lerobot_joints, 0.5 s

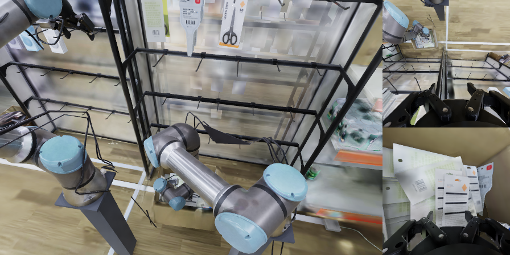R joints 138 12 83 -176 -116 -130, 289 14 168, 24 -39 -89, -4 -92 39, 88. L joints 73 -127 113 -103 -81 -16, 370 395 1145, 48 1 -88, -1 100 1, 87. Camera -346 -122 1453, 71 11 -70, 15 -99 0
{"right_j1.pos": 138.0, "right_j2.pos": 11.9, "right_j3.pos": 82.9, "right_j4.pos": -176.1, "right_j5.pos": -116.0, "right_j6.pos": -130.3, "right_grip.pos": 100, "left_j1.pos": 72.8, "left_j2.pos": -126.9, "left_j3.pos": 112.6, "left_j4.pos": -102.7, "left_j5.pos": -81.2, "left_j6.pos": -15.5, "left_grip.pos": 99}

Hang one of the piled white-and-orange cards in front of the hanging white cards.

{"right_j1.pos": 137.0, "right_j2.pos": 14.6, "right_j3.pos": 80.6, "right_j4.pos": -176.9, "right_j5.pos": -116.9, "right_j6.pos": -131.3, "right_grip.pos": 100, "left_j1.pos": 72.8, "left_j2.pos": -126.9, "left_j3.pos": 112.6, "left_j4.pos": -102.7, "left_j5.pos": -81.2, "left_j6.pos": -15.5, "left_grip.pos": 99}
